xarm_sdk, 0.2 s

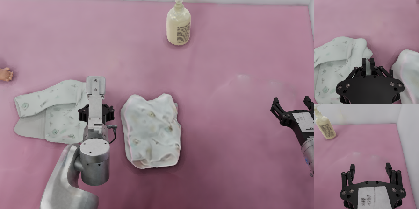R 568 -235 137, 95 13 -29, 13 -99 -1, 70. L 569 257 66, 84 21 -50, 16 -98 -13, 9. Camera 117 60 850, 51 4 -86, 8 -100 0
right.set_servo_cartesian([567.9, -235.4, 137.5, -177.8, -73.2, 5.3])
right.set_gripper_position(850)
left.set_servo_cartesian([569.1, 256.9, 66.2, -165.4, -58.6, -3.0])
left.set_gripper_position(110)

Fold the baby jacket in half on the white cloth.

left.set_servo_cartesian([558.6, 227.8, 113.2, -171.0, -59.6, -0.2])
left.set_gripper_position(0)
